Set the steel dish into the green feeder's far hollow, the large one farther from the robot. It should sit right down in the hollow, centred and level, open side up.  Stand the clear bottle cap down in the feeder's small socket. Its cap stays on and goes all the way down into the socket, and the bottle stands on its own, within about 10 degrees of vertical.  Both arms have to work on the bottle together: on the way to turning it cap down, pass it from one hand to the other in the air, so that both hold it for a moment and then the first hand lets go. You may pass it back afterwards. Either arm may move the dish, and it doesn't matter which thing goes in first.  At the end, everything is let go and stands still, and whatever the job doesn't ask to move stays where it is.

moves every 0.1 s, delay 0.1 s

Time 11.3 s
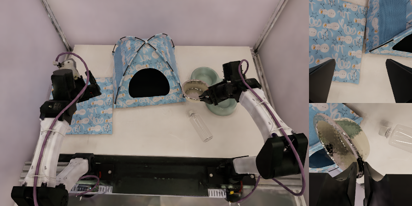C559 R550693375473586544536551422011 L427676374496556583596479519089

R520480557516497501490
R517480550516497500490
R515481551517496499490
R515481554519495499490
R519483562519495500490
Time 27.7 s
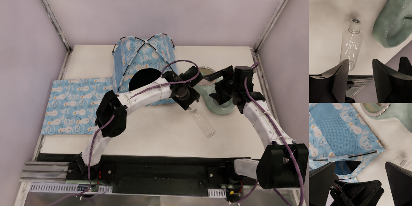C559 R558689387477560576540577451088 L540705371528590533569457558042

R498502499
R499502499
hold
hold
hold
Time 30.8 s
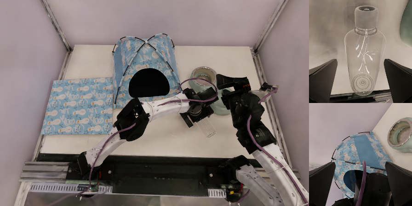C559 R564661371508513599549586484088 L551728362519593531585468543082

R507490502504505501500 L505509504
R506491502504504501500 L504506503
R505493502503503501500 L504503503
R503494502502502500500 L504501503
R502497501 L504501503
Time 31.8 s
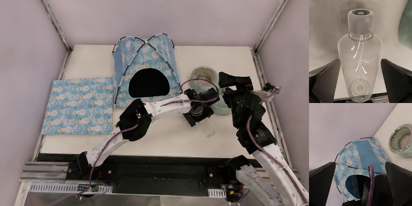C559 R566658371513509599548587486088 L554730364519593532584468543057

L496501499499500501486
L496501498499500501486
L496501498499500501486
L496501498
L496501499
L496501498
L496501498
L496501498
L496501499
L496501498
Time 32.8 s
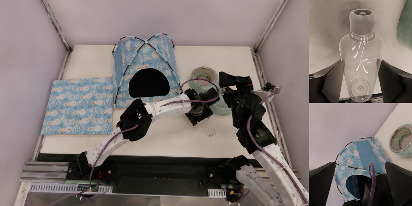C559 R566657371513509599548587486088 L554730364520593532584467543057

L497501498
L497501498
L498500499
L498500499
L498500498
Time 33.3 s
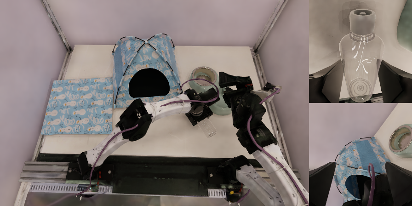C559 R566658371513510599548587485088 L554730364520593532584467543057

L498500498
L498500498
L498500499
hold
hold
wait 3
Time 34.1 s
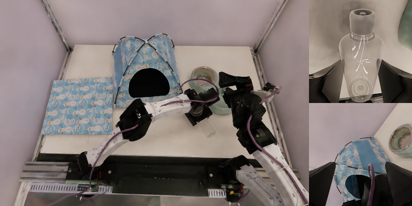C559 R566658371513510599548587485088 L553730363519593532584468543057

hold
L501486499501500498490
L501471499502500496490
L500457501502499493490
L501443505504498488490
L507430510506497483490
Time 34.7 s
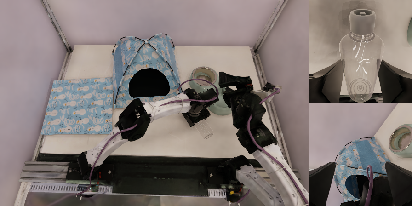C559 R566658371513510599548587485088 L548728361514595528586474544057

L513435512507497482490
L509437518505494481490
L501444522501491481490
L493446523498488481490
L498452522500489482490
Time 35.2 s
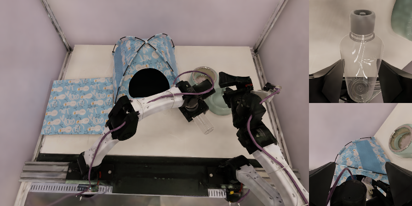C559 R566658371513510599548587485088 L544713362522594528581467549057

R493502497502498500500 L497448522499489481490
R487503494503496500500 L496448520498488480490
R481506492504495500500 L492448520496487480490
R475511489505494500500 L488446523496486479490
R472517487505494499500 L486443526496485479490
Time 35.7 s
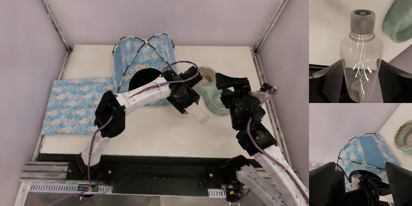C559 R559657369505506600548587493088 L535702368528593523569464563057

R470517487506495499500 L486444525496485479490
R469515486507495499500 L488445522496486480490
R469514486509496499500 L488448520496487480490
R474513487508497499500 L491453518497489482490
R476512488508497500500 L493456517498490483490
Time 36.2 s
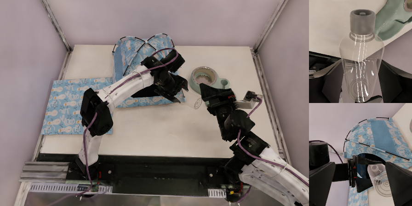C559 R544662361489498599549587507088 L525689375535591520552463577057

R480509490507498500500 L496459516499491484490
R481511492506498500500 L499461515500492485490
R488511495504500499500 L504465513502494486490
R491511496503500499500 L506465513504495487490
R492510496503500500500 L508466513505496487490
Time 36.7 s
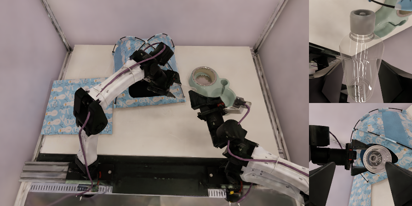C559 R536662358484490598548586516088 L519685377538591516543467584057

R490512495 L509466513506497487490
R490515496501499498500 L508465515506497487490
R492515497 L509466515507497488490
R495514497501500498500 L510467514508497488490
R494514496501499498500 L512467513508498489490
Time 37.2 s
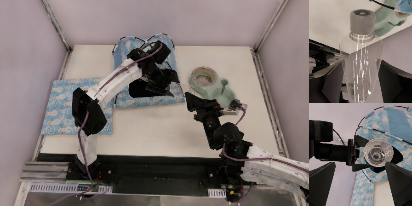C559 R532662357482487597546586520088 L518685377539591514540469586057

R493516496501499497500 L513467513509498489490
R494515497 L513468513509498489490
R497515498 L513468514509498489490
R499514498 L513469514509499489490
R501514499 L512474513508499490490
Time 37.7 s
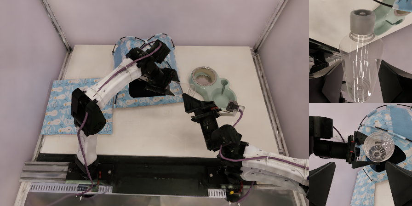C559 R530662356481485597546586522088 L519681377542589516538466586057

R500515499 L509484510506500493490
R501516499499500497500 L506494507504500496490
R500516499499500497500 L503501505
R500514499498500497500 L501504503
R500507499 L500505501
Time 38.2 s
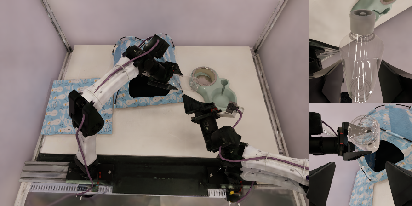C559 R531666356481486597548585522088 L521675380549584522535458584057

R500502500 L499507499
R500502500 L499507498
R500502500 L499507498
L499507498
R500502500 L499506498
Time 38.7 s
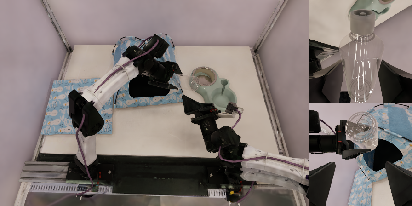C559 R531666355481486597548585521088 L521675381549584522534458584057

R500502500 L499504499
R500502500 L500502499
hold
hold
hold
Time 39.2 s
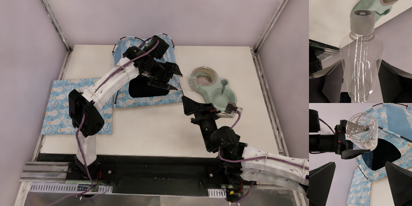C559 R530667355481488597549584521088 L521676380548585522535459584057

hold
hold
R497499508499503499500
R495499516498506497500
R495496527497509495500
R495488534498511496500
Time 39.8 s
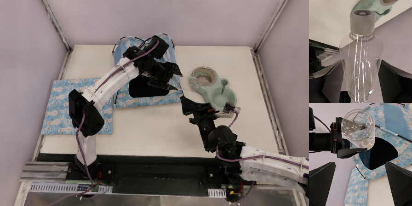C559 R529670358483492598555582516088 L521676380548585522535459584057

R499481534499511499500
R500481531500510500500
R501483526501508501500
R500485522501507501500
R501486519501506501500
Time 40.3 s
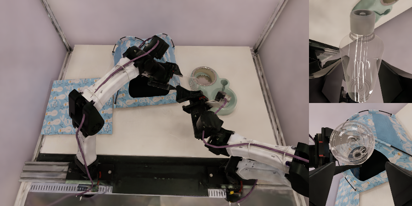C559 R528670370494497600562578506088 L521676380548585522535459584057

R500483518502505502500
R502482513502504503500
R501484509502503503500
R501485505502502503500
R500485504502501503500
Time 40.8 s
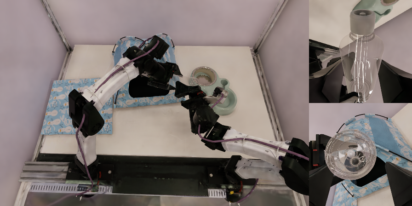C559 R528670373498498600563578503088 L521676380548585522535459584057

R501486504502501503488
R501486504502502503488
R501488503502501502491
R500492502
R501498501
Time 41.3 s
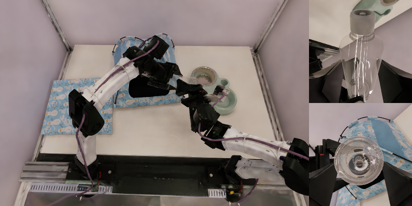C559 R528666374499496600561579504077 L521676380548585522535459584057

hold
R500500500500500500466
R500500500501500500466
R500500500501500500475
R500500500500500500489
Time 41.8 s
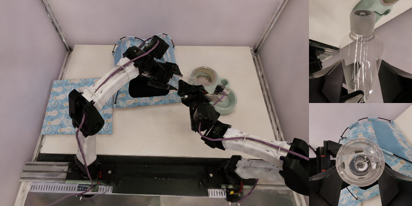C559 R528666374499496600560580504055 L521676380548585522535459584057

R500500500500500500489
R500500500500500500489
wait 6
L500500501500500500533
L500500501500500500533
L500500500500500500528
L500502499
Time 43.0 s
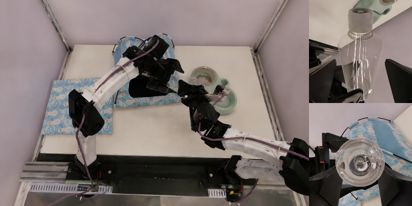C559 R528666374499496600561580504054 L521675380549585522535458584088

L499503499
L499503500
L499503500
L491493497
L483483495
R509499503499500496490 L476470493
R517499506498500493490 L471457491
R520498506497500492490 L475456489
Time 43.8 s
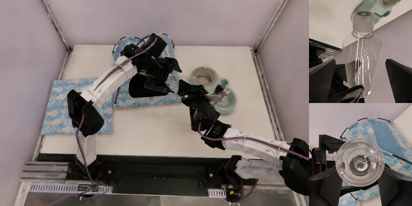C559 R531667376502497600562578501054 L517672381547586522534459585088

R526497507496497489490 L480459484
R528497509494495485490 L484462480
R528498511493495484490 L487465481
R526502513491494483490 L490472484
R523508515489492482490 L491483486496502501500
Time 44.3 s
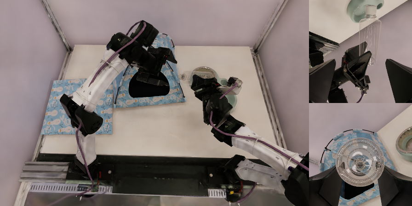C559 R546665381507502600572569494054 L512656378549583526533455583088

R519511514489491484490 L493492489495501502500
R521513517488492484490 L496500493495501502500
R518514519487491484490 L497505494495501502500
R515514519488491485490 L498505495496501501500
R517515521487492485490 L499503497
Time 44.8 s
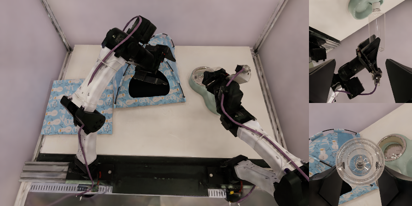C559 R559670389507516598583553485054 L510654376548585523534458584088

R517515521487492485490 L500501498
R516512520489493487490 L500501498
R519512522489494486490 L500501498
R520513522489494486490
R518510522490494487490
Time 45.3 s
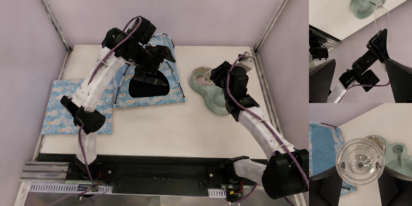C559 R569676398509531595591536479054 L510654376548585522535459584088

R521510524490495487490
R522510524489495486490
R520508522490495487490
R519508520491495488490
R516507516492495489490
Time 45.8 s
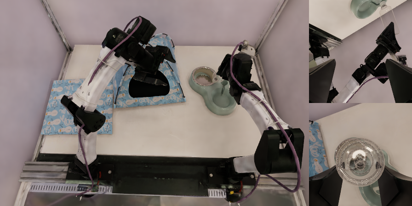C559 R580682407514543589595518476054 L510654376548585521535459584088

R514505515493496490490
R510502512495496493490
R507501510496497494490
R506500508497497495490
R506499509497497496490
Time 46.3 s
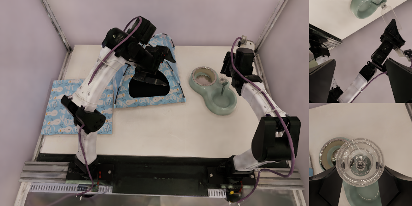C559 R585685411517549586597507477054 L510654376548585521535459584088

R506499509498498496490
R505498508498498497490
R503499507498498497490
R503498507498498497490
R504498507499498498490
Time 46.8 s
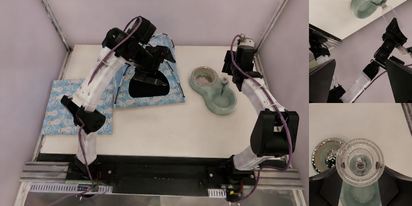C559 R588686414518551584598502478054 L510654376548585521535459584088

R502497505
R501497504
R498495503
R497495503
R497494503
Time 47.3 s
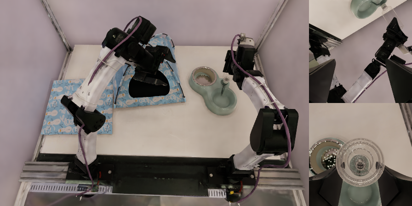C559 R589687414519552583598500478054 L510654376548585521535459584088

R497494503
R498495503
R498497502
hold
hold
hold
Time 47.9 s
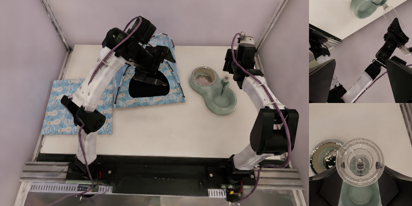C559 R588685415518551584598501479054 L510654376548585521535459584088

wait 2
R498505502499500499490
R496510503498500500490
R496516503
R497518503
R497518502
R497521501
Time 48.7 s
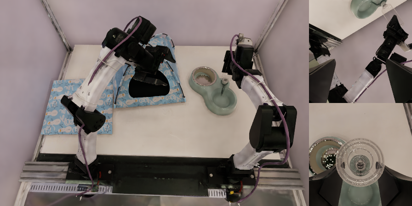C559 R588689416517554583598500479054 L510654376548585521535459584088

R497520499
R497521499
R496518500
R496517500
R497516499
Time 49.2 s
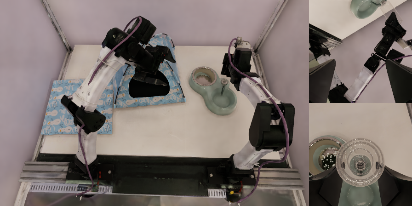C559 R588695416517553583598500479054 L510654376548585521535459584088

R496515499
R496514499
R496515499
R497517498
R496515497
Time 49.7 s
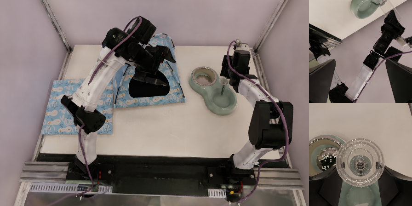C559 R588698416517553583598500479054 L510654376548585521535459584088

R496512497
R496508498
R496508497
R496508497
R497508497
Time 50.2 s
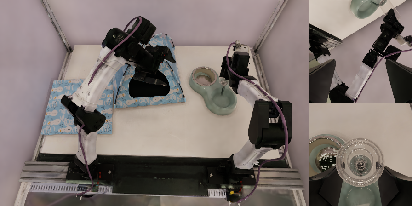C559 R588699417517552584598500480054 L510654376548585521535459584088

R497507496
R498507495
R498507495497500500490
R499507495496500500490
R499507495496500500490
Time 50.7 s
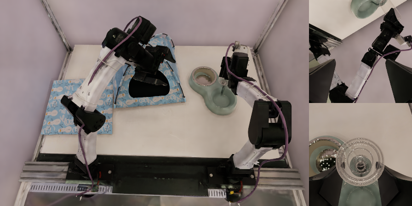C559 R588699417518550585598500479054 L510654376548585521535459584088

R499507495496500500490
R499507495496500501490
R499507495496500501536
R499507495496500501536
R500505496497501500529
R501495504
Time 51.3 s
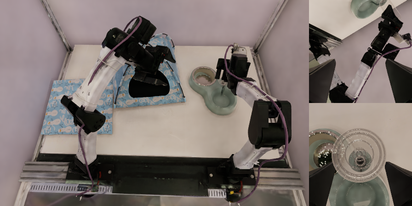C559 R587703414518557580598499479088 L510654376548585521535459584088

R502490508505501500500
R501489509505500500500
R502489509505500500500
R501489509505500500500
R502489508505500500500
R500483497505500500500
